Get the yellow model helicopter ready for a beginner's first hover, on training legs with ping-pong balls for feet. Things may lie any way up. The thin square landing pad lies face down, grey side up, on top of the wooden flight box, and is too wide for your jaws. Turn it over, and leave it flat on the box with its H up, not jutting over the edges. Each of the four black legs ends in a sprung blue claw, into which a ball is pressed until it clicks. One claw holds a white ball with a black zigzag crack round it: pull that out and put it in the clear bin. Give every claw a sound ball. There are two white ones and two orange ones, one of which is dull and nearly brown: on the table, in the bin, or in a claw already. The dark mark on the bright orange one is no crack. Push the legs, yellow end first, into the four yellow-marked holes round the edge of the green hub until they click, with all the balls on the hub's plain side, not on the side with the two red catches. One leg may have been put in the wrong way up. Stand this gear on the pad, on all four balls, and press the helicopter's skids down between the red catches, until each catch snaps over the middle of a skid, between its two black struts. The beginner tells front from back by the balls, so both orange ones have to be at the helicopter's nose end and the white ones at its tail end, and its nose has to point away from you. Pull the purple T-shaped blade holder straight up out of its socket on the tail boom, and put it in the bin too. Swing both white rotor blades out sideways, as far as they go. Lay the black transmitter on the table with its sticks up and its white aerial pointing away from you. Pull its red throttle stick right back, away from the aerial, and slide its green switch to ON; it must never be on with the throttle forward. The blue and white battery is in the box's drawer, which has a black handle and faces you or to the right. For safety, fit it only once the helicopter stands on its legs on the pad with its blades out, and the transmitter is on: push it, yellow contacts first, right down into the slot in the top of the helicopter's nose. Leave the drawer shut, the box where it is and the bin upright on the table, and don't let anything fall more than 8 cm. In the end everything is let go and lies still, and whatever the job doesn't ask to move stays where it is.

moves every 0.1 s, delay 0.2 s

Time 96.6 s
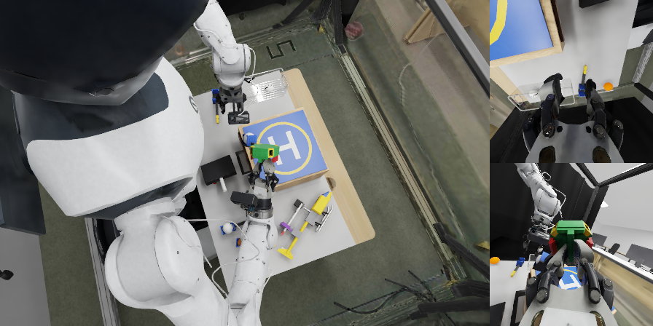C574 R516692311503449586591466477010e495668201 L487732366498599488401496488040e448627426

L483515512506500500500
L484516511506501500500
L484522517509501498500
L478525518509501500500
L484517511506501500500
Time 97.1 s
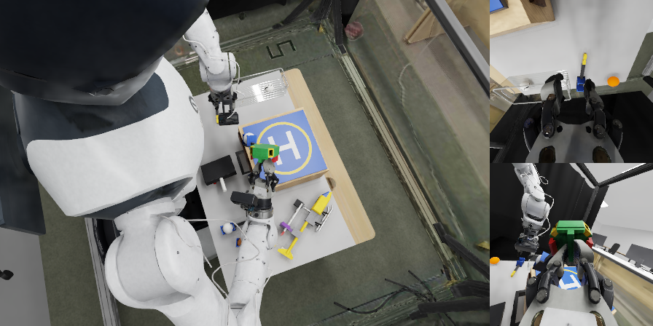C574 R516692311503449586591466477010e495668201 L480741375502600503401502489037e445630426

L488515509506501500491
L490515509506501500491
L489515509505501500494
L491512507504501500500
L491510506504501501500
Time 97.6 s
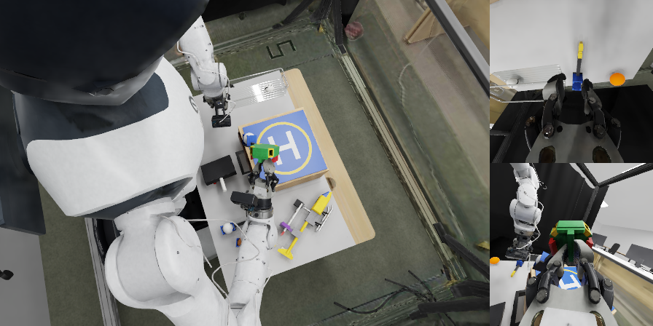C574 R516692311503449586591466477010e495668201 L475749381503599514401505490029e446634424

L493508505503501500500
L494507504e496506499
L494506504502500501500
L495506504503500500500
L496506503
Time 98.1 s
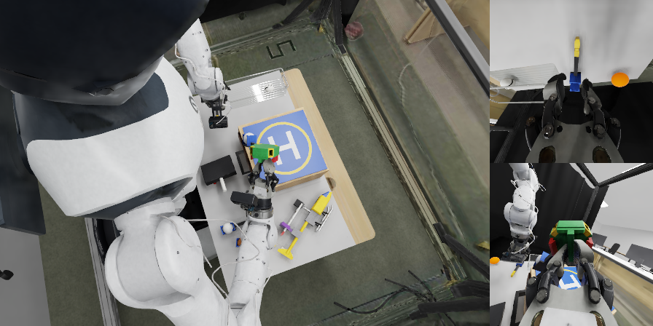C574 R516692311503449586591466477010e495668201 L472753383503598519400505492029e446637423

L495505502
L496503502
L497501501
L497501500
L497501500
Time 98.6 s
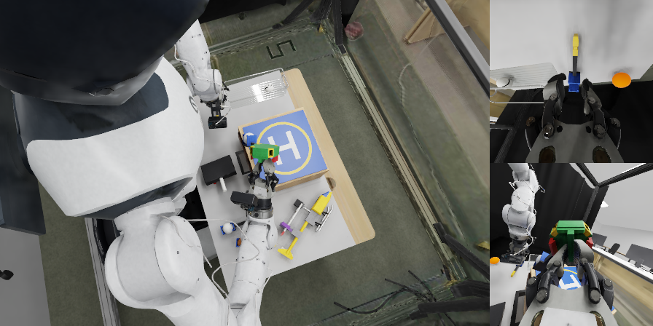C574 R516692311503449586591466477010e495668201 L472754384504598520400506492029e446638423

L497501500
hold
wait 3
L500511501501500500500
L500519501
L499516500
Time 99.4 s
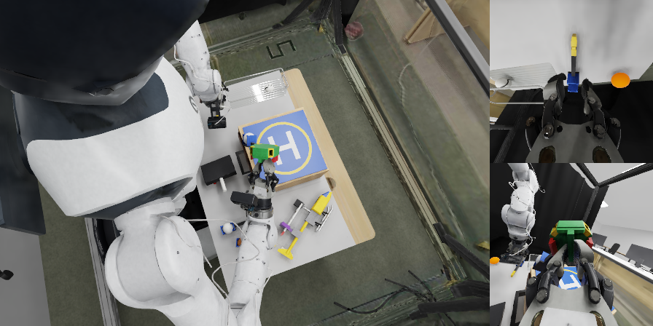C574 R516692311503449586591466477010e495668201 L471756385504598521400506492029e446639423

L499513501
L501513502
L501512502
L501507501
L500506500
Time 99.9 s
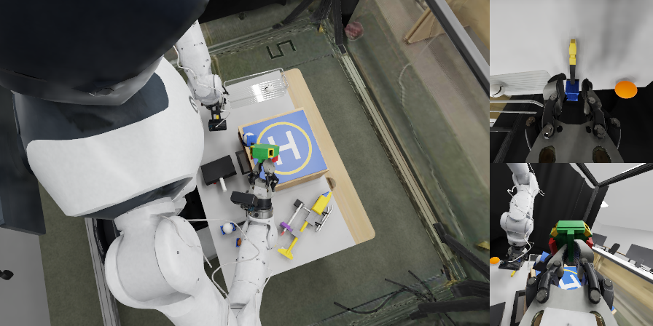C574 R516692311503449586591466477010e495668201 L471763386504598521400506492029e448643420

L501507500
L501508500
L501508500
L501507500
L501506500
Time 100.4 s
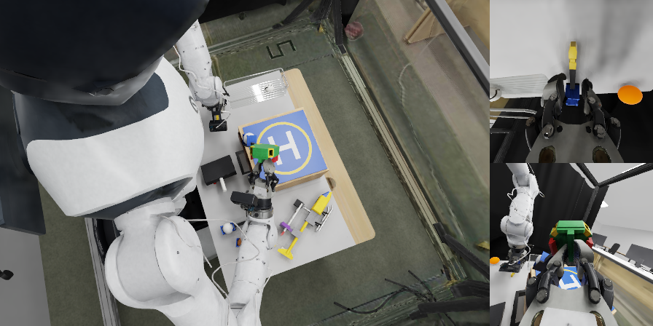C574 R516692311503449586591466477010e495668201 L471766386504598521400506492029e448644419

L501504500500500500472
L500501499500500500472
L501500499500500500485
L501500499500500500492
L501500498500500500492
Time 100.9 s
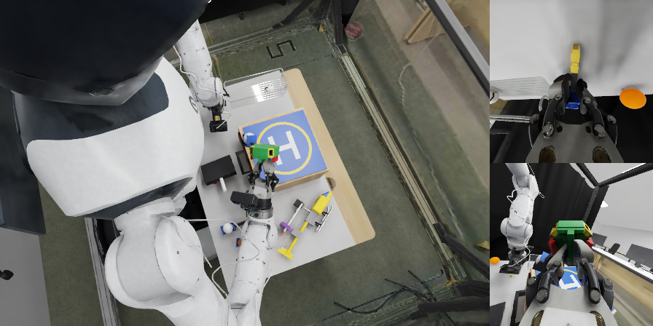C574 R516692311503449586591466477010e495668201 L471768387504598521400506492009e449645419

L501500498500500500492
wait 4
R502497501500503495491 L500485500
R503494502500506490491 L500470500
R502493502500506490491 L502468499
R502493501501506490491 L508470491495498501492
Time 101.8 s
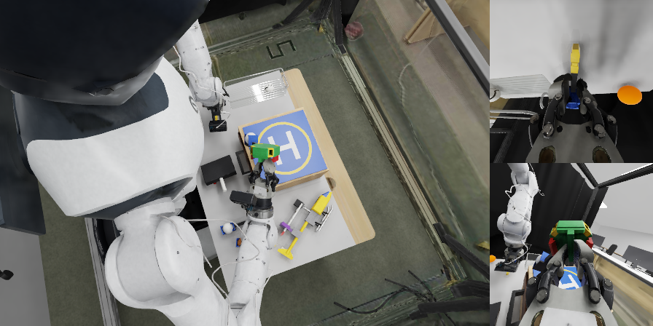C574 R516691311503449586587459473010e495668201 L471762386503598522400505492009e448643420

R503493501501506489491 L511470485491496503492
R503493502500506490491 L515470485491496501492
R502493503501506490491 L515472482490495502492
R502493502501506489491 L515473479488494503492
R503494502500506490491 L518475481489494501492
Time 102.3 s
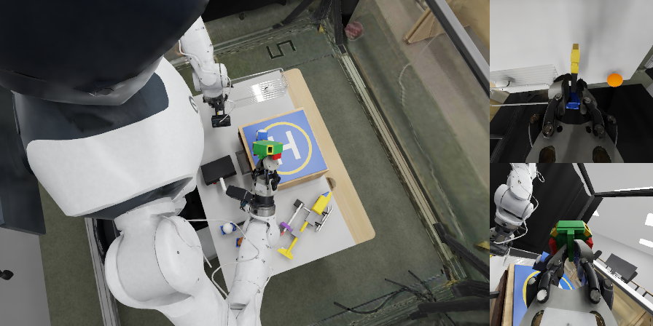C574 R518687312503448585574444463010e495668201 L474748379496600508401497485009e445634425

R503493502501506489491 L516475482490494502492
R503492502501507488491 L515473479489494503492
R503493502501506490491 L517475481489495502492e496495502
R502492502501506490491 L516475482489495502492e496496502
R503492503501507488491 L515475480489493503492
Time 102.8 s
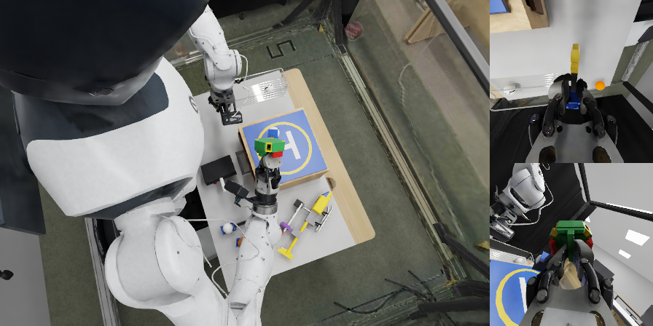C574 R519685313503447585556431455010e494668201 L481736368491599487404488476009e445630426

R503492503501506489491e493504501 L515477482490494502492
R504492502501506490491e490505500 L516476482490495502492
R503493501501507490491 L515474480489494503492
R503493502501506490491 L517476482490494502492
R502493503501506490491 L516476482489494502492
